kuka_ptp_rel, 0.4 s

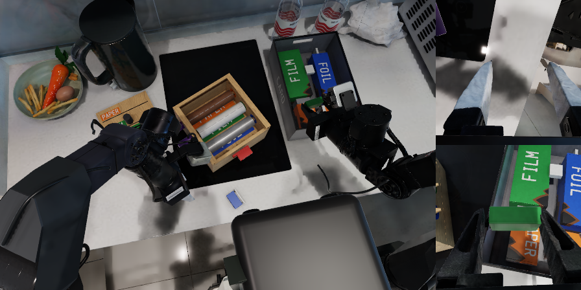R joints 17 92 -20 -58 -13 1, 377 -251 145, 86 9 -50, 10 -100 0, 42. L joints -35 114 -87 51 -14 43, 270 89 99, -26 -30 -92, -93 -19 32, 46. Camera 162 40 743, 29 -7 -96, -24 -97 0

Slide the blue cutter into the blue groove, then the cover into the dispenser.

R: GRIP(0.0)
L: PTP_REL {A1 9.69, A2 1.39, A3 -3.18, A4 1.04, A5 -8.59, A6 9.49}
L: GRIP(46.5)
